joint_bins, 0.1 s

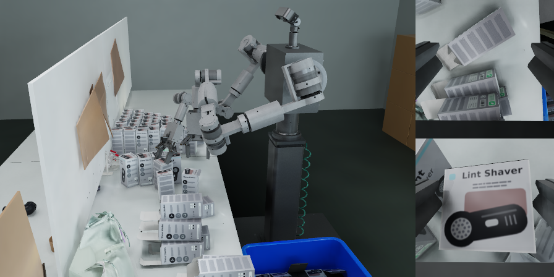R joints 132 -96 -91 -74 18 80 -5, 553 -36 156, 40 43 -81, 56 -82 -16, 74. L joints 19 74 -32 -102 -74 110 10, 388 199 272, 0 0 -100, -97 24 0, 73. Camera 502 1778 935, -9 -94 -34, -100 10 0

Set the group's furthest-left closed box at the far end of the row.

128 128 128 129 128 128 128 255 128 128 128 128 128 128 128 255
